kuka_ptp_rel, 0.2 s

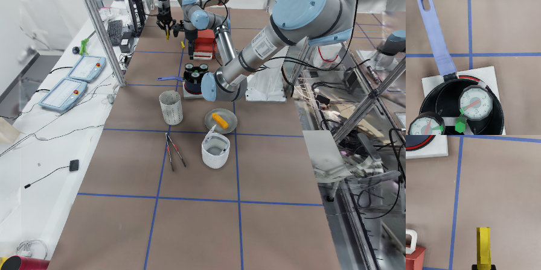R joints 60 -44 84 -102 127 -56, 668 -273 240, 1 0 -100, 99 10 1, 15. L joints -37 -153 -88 -69 -114 -61, 482 -20 245, 0 0 -100, -2 -100 0, 76. Camera 369 1119 1017, 3 -57 -82, -100 -4 0

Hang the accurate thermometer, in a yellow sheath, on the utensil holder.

R: GRIP(0.3)
L: PTP_REL {A1 -0.05, A2 0.51, A3 3.84, A4 -4.37, A5 -0.03, A6 -0.09}
L: GRIP(76.5)
